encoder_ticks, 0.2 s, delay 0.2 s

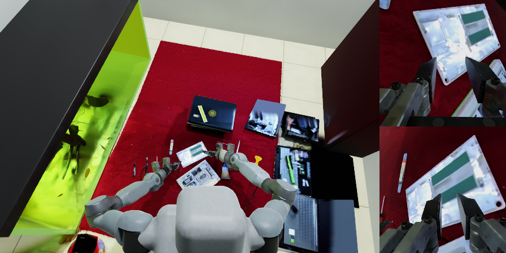R joints -29 56 -43 58 93 -18 -15, 523 -76 64, 40 66 -64, 16 -74 -66, 19. L joints 45 -46 39 -79 -94 -2 -1, 446 107 58, 58 -51 -64, -3 -80 60, 33. Camera 1 50 1538, 44 -1 -90, 0 -100 1
1717,2685,1563,2714,3102,1842,1882,19,2563,1524,2490,1148,976,2028,2033,33

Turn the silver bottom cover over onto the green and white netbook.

1737,2693,1569,2607,3067,1838,1782,23,2668,1505,2421,1097,933,1910,1962,25
